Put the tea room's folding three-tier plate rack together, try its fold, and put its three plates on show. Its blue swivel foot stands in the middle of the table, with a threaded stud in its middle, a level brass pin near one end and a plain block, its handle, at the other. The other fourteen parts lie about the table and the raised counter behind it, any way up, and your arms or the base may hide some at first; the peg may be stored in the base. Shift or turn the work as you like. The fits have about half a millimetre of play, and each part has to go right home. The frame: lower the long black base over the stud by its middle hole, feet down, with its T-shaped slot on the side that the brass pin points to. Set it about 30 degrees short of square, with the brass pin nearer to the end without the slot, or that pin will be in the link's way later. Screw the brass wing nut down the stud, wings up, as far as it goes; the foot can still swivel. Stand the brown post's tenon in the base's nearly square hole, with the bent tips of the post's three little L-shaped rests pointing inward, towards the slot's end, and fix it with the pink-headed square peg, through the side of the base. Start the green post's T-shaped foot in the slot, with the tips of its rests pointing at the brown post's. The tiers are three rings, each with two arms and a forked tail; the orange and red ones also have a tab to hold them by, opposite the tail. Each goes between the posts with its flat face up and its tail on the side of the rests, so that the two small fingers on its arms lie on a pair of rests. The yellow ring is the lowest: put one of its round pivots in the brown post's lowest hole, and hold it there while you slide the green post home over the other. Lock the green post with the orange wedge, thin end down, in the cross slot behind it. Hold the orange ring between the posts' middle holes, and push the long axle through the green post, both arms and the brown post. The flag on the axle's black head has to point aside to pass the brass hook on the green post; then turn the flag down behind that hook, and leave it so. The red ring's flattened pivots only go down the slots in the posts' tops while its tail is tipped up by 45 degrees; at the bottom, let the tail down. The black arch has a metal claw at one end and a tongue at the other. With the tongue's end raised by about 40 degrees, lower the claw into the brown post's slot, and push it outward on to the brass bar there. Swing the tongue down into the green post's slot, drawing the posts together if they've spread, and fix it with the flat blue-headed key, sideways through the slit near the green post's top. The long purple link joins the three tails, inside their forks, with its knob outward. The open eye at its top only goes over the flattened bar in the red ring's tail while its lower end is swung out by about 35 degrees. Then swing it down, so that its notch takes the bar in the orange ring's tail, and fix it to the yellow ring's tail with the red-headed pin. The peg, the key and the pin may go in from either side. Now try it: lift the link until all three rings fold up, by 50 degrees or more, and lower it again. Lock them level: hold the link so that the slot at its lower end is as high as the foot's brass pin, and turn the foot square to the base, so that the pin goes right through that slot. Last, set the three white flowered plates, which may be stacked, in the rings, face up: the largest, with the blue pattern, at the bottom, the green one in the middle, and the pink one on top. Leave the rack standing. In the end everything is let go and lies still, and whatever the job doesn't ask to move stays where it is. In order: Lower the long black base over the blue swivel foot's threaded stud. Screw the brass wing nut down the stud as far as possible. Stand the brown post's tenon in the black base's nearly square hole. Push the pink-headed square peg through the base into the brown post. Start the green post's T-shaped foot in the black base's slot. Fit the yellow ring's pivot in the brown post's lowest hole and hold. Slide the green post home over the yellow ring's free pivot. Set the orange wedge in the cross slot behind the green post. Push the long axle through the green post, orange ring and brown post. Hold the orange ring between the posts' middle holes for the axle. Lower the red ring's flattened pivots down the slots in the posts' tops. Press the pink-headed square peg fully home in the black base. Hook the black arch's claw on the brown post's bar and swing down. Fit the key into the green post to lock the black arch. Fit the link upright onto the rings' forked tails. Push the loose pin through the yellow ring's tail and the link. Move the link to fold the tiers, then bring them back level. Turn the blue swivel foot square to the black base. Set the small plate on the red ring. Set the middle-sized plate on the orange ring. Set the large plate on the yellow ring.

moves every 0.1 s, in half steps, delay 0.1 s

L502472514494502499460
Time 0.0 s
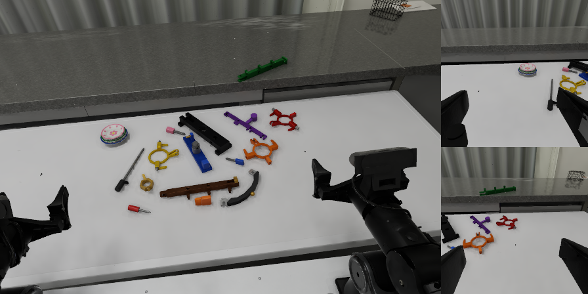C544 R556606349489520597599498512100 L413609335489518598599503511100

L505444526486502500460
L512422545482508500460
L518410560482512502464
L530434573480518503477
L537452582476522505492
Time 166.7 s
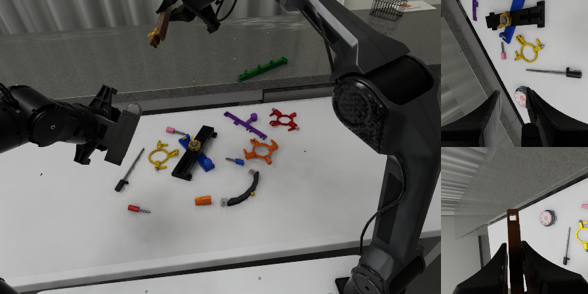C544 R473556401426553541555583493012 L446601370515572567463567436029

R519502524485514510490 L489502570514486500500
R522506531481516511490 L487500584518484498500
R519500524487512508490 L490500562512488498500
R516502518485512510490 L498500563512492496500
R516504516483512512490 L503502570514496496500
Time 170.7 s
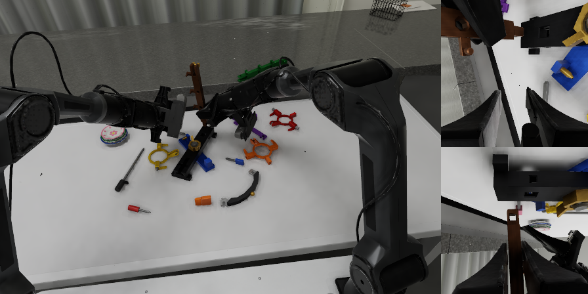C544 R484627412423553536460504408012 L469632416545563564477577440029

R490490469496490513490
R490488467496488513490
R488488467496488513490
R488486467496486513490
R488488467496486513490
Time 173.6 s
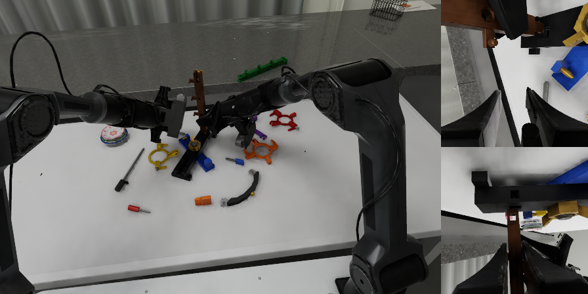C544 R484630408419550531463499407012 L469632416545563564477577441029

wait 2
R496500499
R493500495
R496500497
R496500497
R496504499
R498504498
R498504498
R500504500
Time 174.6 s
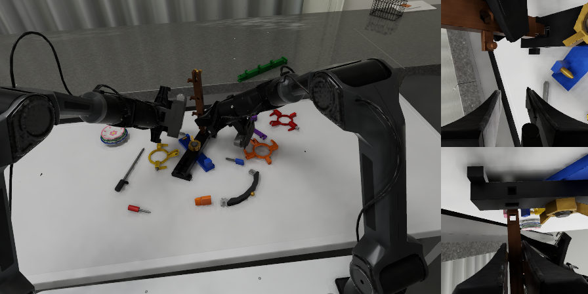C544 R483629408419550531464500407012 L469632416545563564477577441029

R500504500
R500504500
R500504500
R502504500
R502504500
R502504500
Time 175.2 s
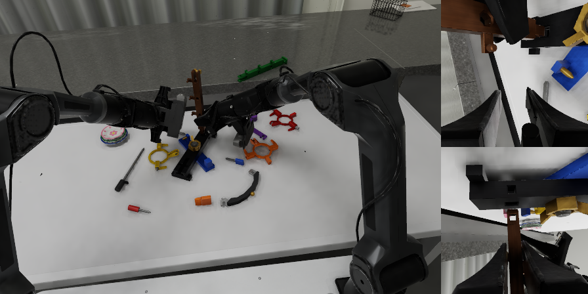C544 R482629408419550532463500407012 L469632416545563564477577441029

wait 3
R502502500
R504504501
R504504501
hold
hold
R500504500
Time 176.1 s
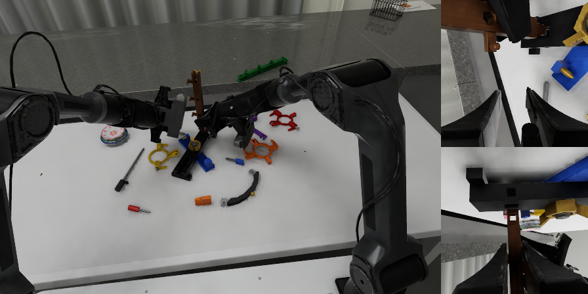C544 R483630408419550531464500407012 L469632416545563564477577441029

R500506500
R500506500
R500508500
R500510500
R500512500
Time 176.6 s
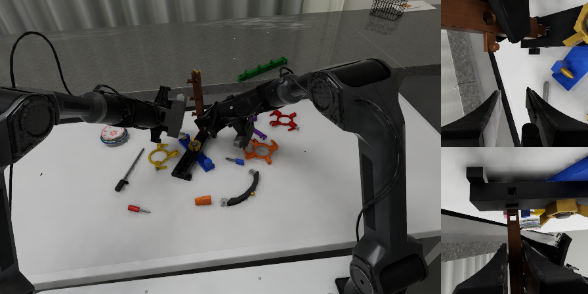C544 R483629408419550532464500407012 L469632416545563564477577441029

R500516500
R500520500
R500520498
R500518498
R500516498
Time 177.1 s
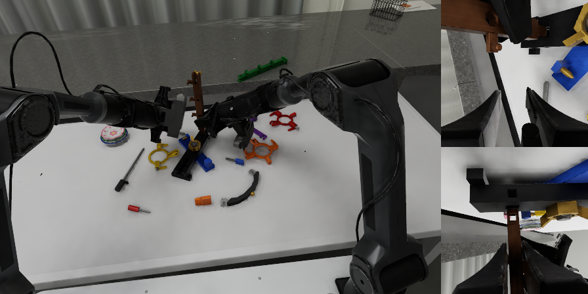C544 R482630408419549532464501407012 L469632416545563564477577441029

R500514500
R500514500
R500514500
R500510500
R500506500
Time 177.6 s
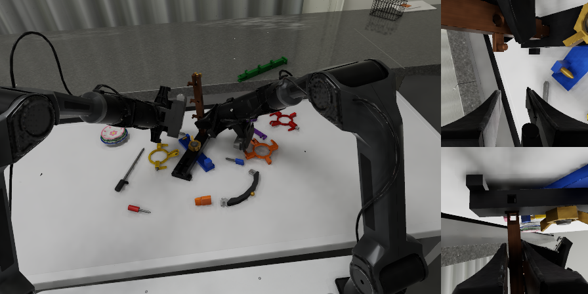C544 R483631408419550532463500407012 L469632416545563564477577441029

hold
hold
hold
hold
hold
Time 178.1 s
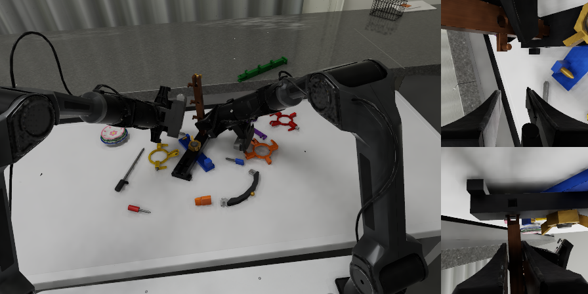C544 R483632408420550532463500407012 L469632416545563564477577441029

hold
R500504500
R500510500
R500512500
R500514500
R500514498
R502510498
R502506498
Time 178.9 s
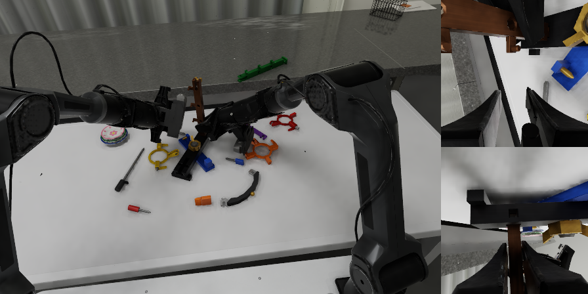C544 R483635408419550532463500407012 L469632416545563564477577441029

R502504498
R502504498
R502504498
R502504498
R502504498
R502504498
R502504498
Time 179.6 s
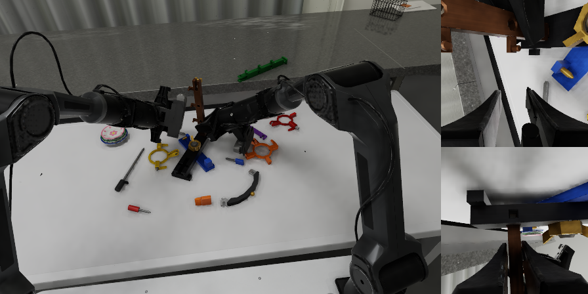C544 R483635408419550532463500407012 L469632416545563564477577441029

R500504498
R500504498
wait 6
R502502500500500500514
R500502498500500500512
R500502498500500500508
R500494502
R499490504
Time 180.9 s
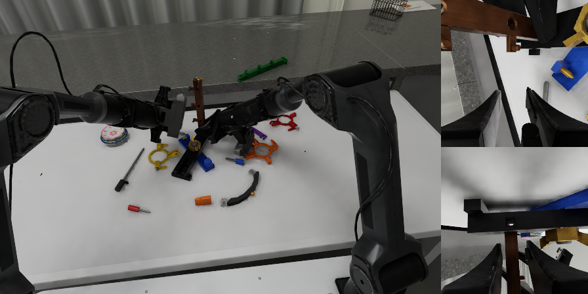C544 R483636407419550531464499407023 L469632416545563564477577441029

R499492504
R499492504
R499492504
R512486498
R526478495
R544468482503496496500
R559460470507494493500
R553464459514484482500
R544470452519476475500
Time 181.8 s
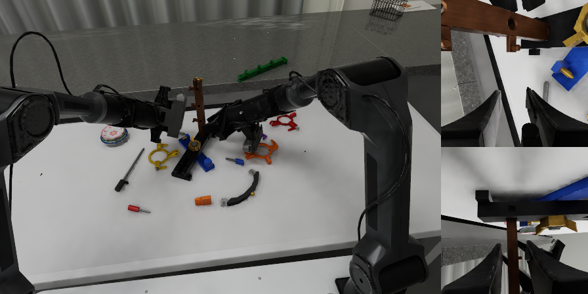C544 R490630404420551531466504406023 L469632416545563564477577441029

R538478451522472469500
R538486451524472467500
R543490456524474465500
R545494462524476465500
R548496468526476464500
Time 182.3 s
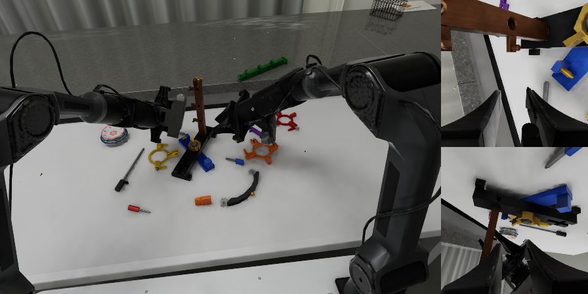C544 R496624395424561524488523403023 L469632416545563564477577441029

R553498471525478462500
R555500477527478462500
R558500480529480460500
R559498486531480462500
R557496491533480461500
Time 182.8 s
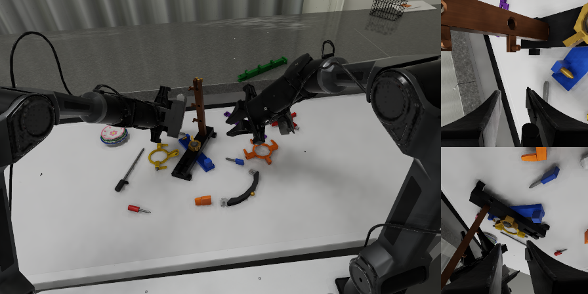C544 R506619386436573522516541410023 L469632416545563564477577441029

R556494495532482466500 L480482515506488499500
R552494499532482468500 L459464529514476500500
R543500506527488474500 L457462530514476500500
R545498508529488472500 L441458528512470500500
R550494510532486470500 L433460525510466501500
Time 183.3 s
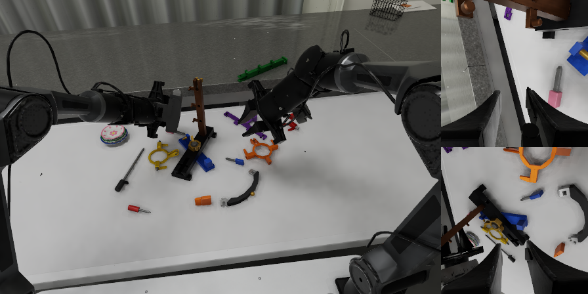C544 R512615382444579525536550421023 L464628420537559572482580443029

R540498515525490477500 L452470516508476501500
R540494515527488474500 L448480507502476502500
R544490512531484472500 L444482503498474502500
R550486510536480467500 L441488494490472501500
R552482511540478467500 L442496487486474500500
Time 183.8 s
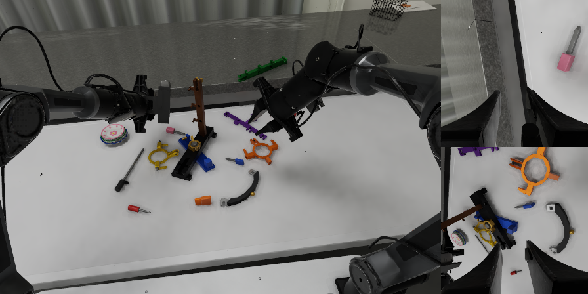C544 R519610378452582530554555436023 L451625422518560578492580440029

R550482512540478467500 L460500485483480496500
R539492519529486474500 L482500486485492494500
R537490521529486474500 L494502483482496488500
R541488521533484472500 L510502481480498482500
R544482516538480467500 L520504479477500477500
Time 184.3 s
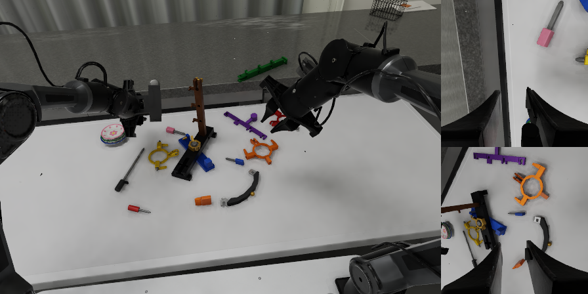C544 R525605374459584536572554456023 L443629416509574567504567426029

R546478516540478465500 L536500483478504471500
R546478516540476465500 L547496488480508466500
R544478516540476463500 L554490497481510464500
R542478517540476463500 L559492500483510464500
R542476517538476463500 L558496509481508462500
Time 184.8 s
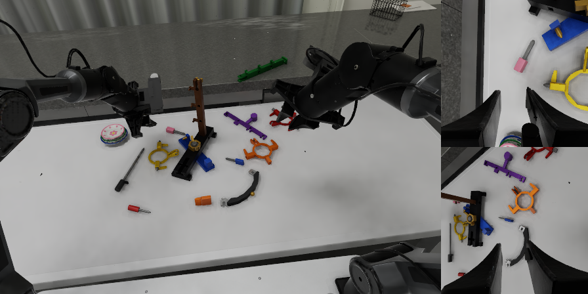C544 R533599369467583546587545482023 L452629411529581550513549414029

R541476517538476463500 L556498513479508460500
R541476517537476461500 L543506519473504463500
R539478517537478461500 L533514520468500468500
R539478517537478461500 L522522517464496472500
R535480520534482463500 L515526510464494474500
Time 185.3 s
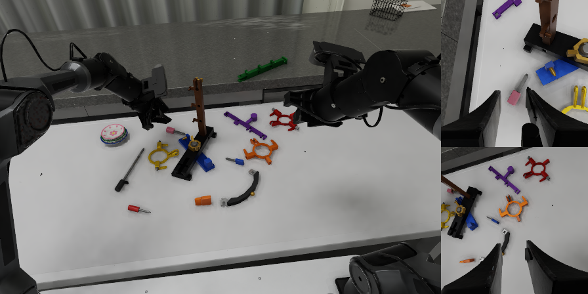C544 R539594364474580555596526508023 L462629414549580534518529406029

R528484527528486470500 L511520505471494480500
R522486531525490475500 L508516501476496483500
R517488534521492479500 L508512499480496486500
R515490536520494481500 L510512497482496486500
R515490538520494483500 L510510497484496486500
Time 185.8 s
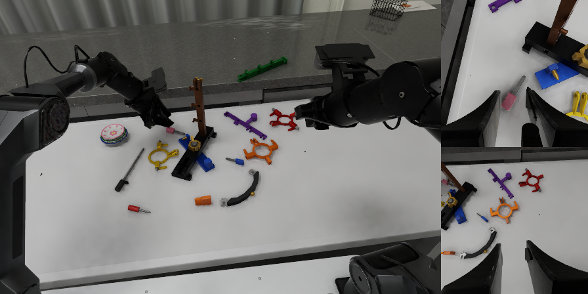C544 R543591360479577560597510521023 L462635416555581521522510403029

R515490538520494483500 L510510497484496486500
R515488538520496483500 L510508497484496486500
R511490541519498488500 L510502497488498487500
R508492543515500490500 L509496495493498489500
R506494546513502492500 L512492496497498490500
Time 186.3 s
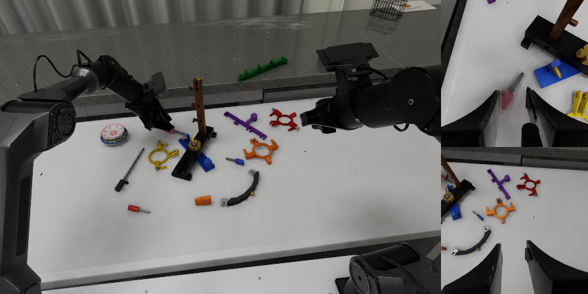C544 R545590358480575563596503527023 L461639416557581515523502403029

R506494546513502494500 L512490496497498490500
R504492548513502494500 L512488496497498492500
R504492548513502494500 L512488496497498492500
R502490544514502496500 L510490497497498492500
R499488538514502498500 L508494497
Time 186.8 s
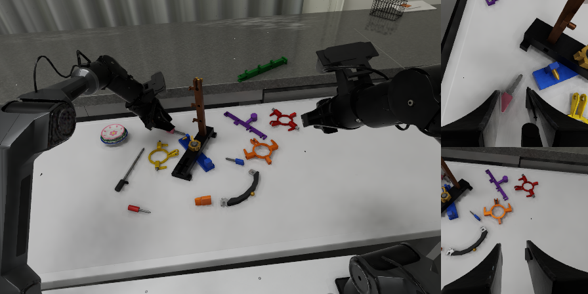C544 R546590359482575564596500527023 L462638416559580514524500403029

R498488529512502500500 L504496498
R496488519508502503500
R497490510506500503500
R497494506
R496496502
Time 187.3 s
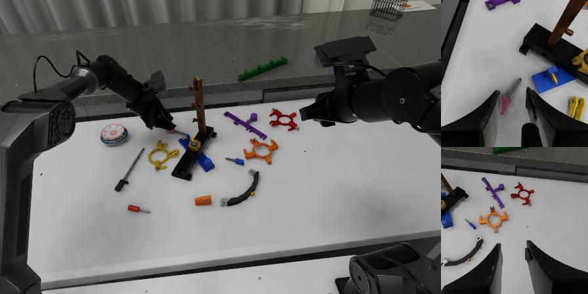C544 R546589363484572568596497526023 L463638416560579514525499403029

hold
hold
hold
hold
hold
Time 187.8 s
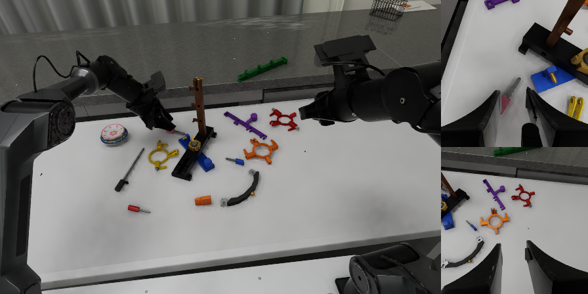C544 R546588364483571568596498527023 L463638416560579514525499403029

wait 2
L509512505
L517522508502498502500
L521528509
L522532511
L521532509
L517530510
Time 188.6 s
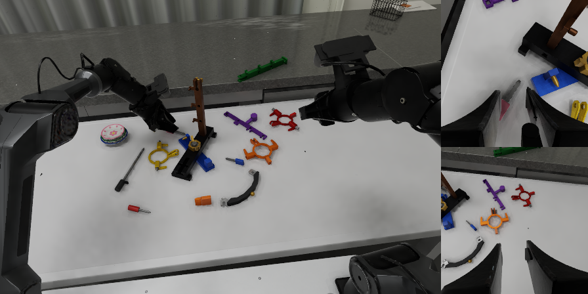C544 R546589364483571568596498526023 L465641416560579514525498403029

L515526510
L515522510
L516520512
L515518510502498502500
L511512511
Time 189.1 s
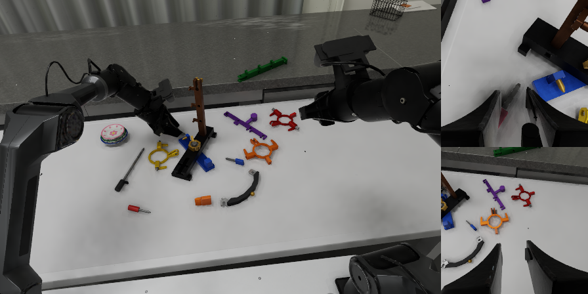C544 R546589364483571568596498526023 L467644416560579513525497403029

L509508511
L506504511
L505504509
L505506509
L505506509
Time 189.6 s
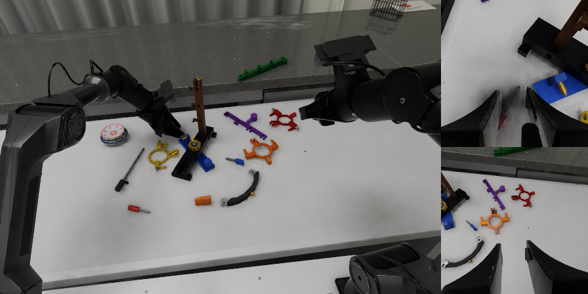C544 R546589364483571568596498526023 L467645416560579514525498403029

L503504508
L502502504
hold
hold
hold
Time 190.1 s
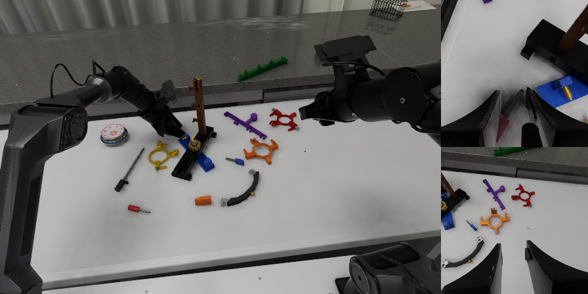C544 R546589364483571568596498526023 L468646417560579515526498403029

L498500500500500500471
L498500500500500500471
L498500500500500500486
hold
hold
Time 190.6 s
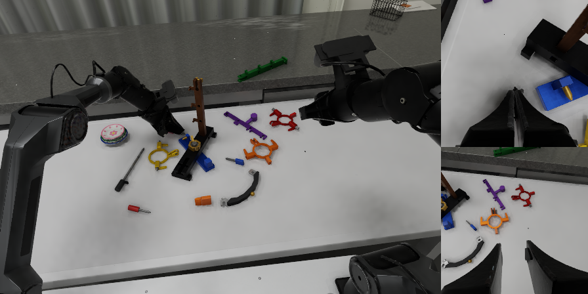C544 R546589364483571568596498526023 L468646417559579515526499403000

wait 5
L500500500500500500530
L500500500500500500530
L500500500500500500520
hold
hold
hold
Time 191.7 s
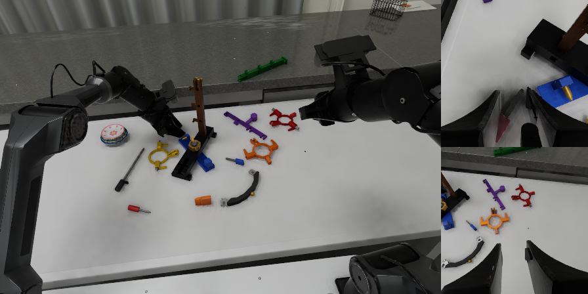C544 R546589364483571568596498526023 L468646417559579515526499403029

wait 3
L492492497
L483482494
L472466489
L462450487
L470456488
L482470486
L494486487
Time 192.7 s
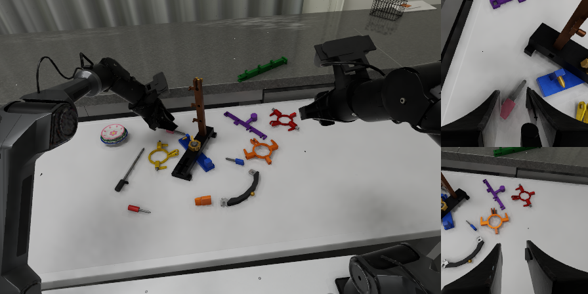C544 R546589364483571568596498526023 L463639417559579517527501404029

L498496488
L498498488
L501498490
L501498490
L499498490
L499498492
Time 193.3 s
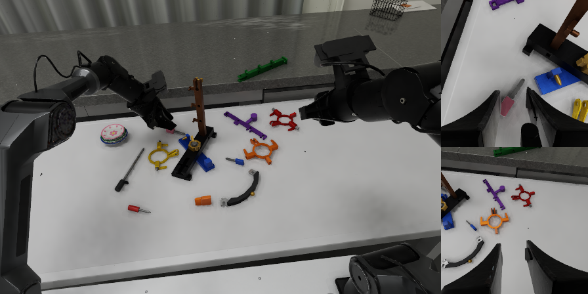C544 R546589364483571568596498526023 L463638416559579516526500404029

L499500494
hold
hold
hold
hold
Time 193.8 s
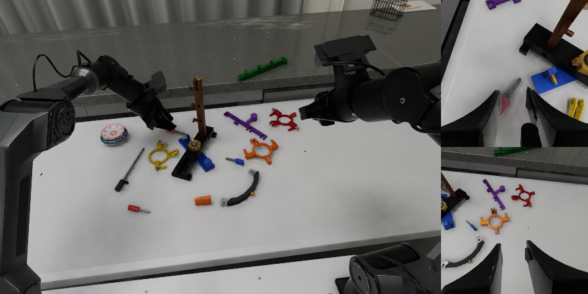C544 R546589364483571568596498526023 L463638416559579515526499403029

L508512503
L517522506
L521528507
L521532509
L524526511
L522520513
L520516514
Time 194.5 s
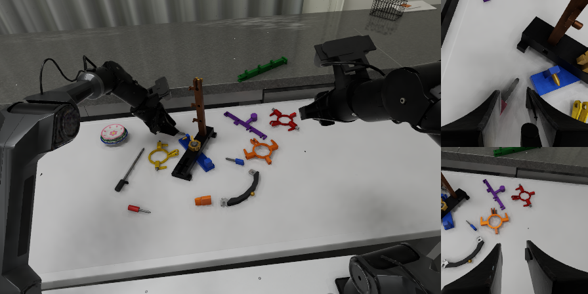C544 R546589364483571568596498526023 L465642415559580513525497403029

L520516514
L520516514
L518514514
L516510512
L513506510
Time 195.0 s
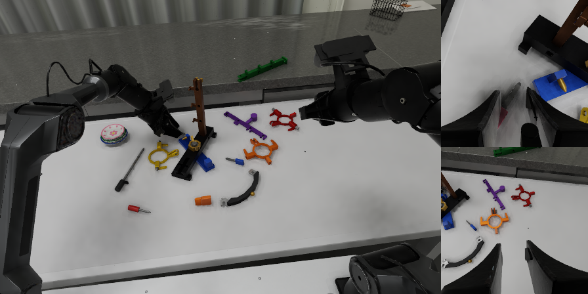C544 R546589364483571568596498526023 L466645416559580513525498403029

L511506509
L511506509
L511506509
L511506509
L509504507
L504502503
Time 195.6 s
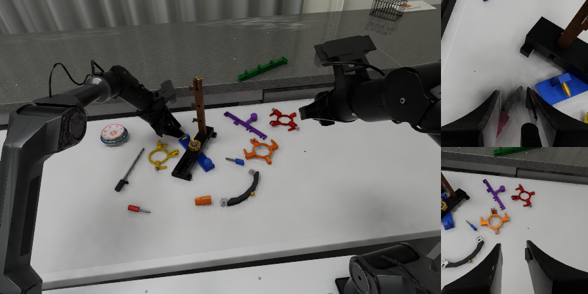C544 R546589364483571568596498526023 L468646417559579514526498403029

hold
hold
hold
L500498500500500500470
L500498500500500500470
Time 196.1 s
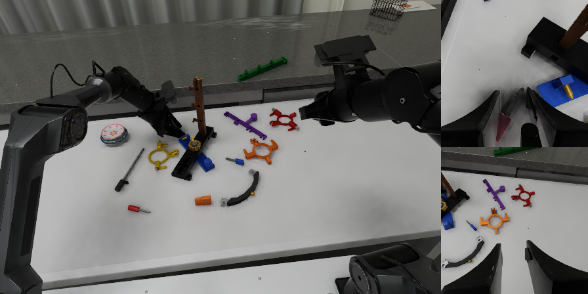C544 R546589364483571568596498526023 L468646417559579515526498403015

L500500500500500500485
L498504498
L498504498
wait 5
L498502498500500500530
L498500498500500500530
